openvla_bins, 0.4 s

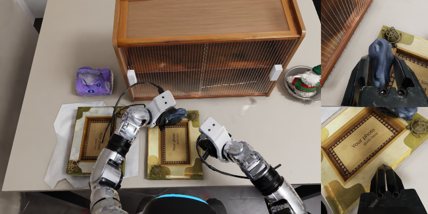R 122 113 855, -52 -5 85, 61 -73 32, 0. L 54 27 899, 78 -2 62, 37 82 -44, 35. Camera 860, -6 -45 -89

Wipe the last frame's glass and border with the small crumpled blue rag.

128 128 128 128 128 128 0 161 128 124 128 128 129 0
